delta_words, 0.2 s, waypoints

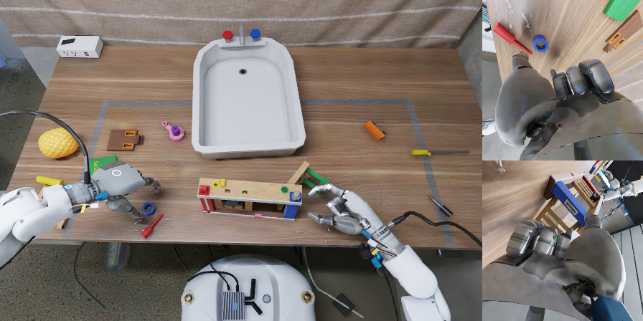R 165 742 255, -96 26 9, -10 -1 -100, 39, tips -52 -137 235, -49 -185 235, -20 -142 134, 1 -143 131, 21 -149 123. L -262 778 277, 2 100 -1, 40 0 92, 60, tips -72 131 221, -73 205 221, -32 149 122, -11 150 120, 9 156 112. Camera 845, -1 89 46, 100 1 0

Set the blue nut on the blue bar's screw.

R right 0 tipaway 0 open 3t500499500i500500500m500500500 L left 3 down 3 away 2 cw 1 close 1t500499500i500499500
